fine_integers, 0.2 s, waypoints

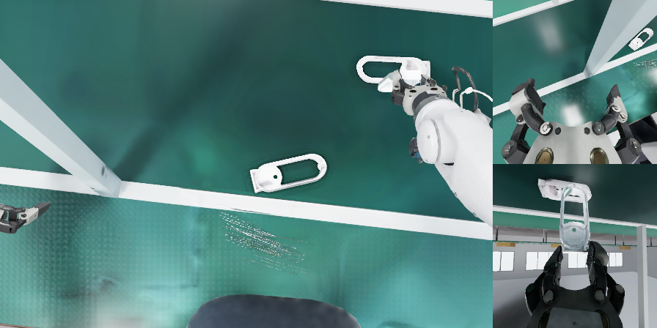R 655 -251 198, 68 14 -72, -23 97 -3, 48. L 346 455 251, 74 -29 -61, -36 -93 1, 121. Camera 182 20 1312, 23 3 -97, 12 -99 0
65472,-25063,19824,-2902,23573,739,4761,34620,45511,25109,26268,-4859,12928,12060

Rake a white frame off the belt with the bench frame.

66066,-25578,19837,-2815,23519,793,475,34620,45511,25109,26268,-4859,12928,12060
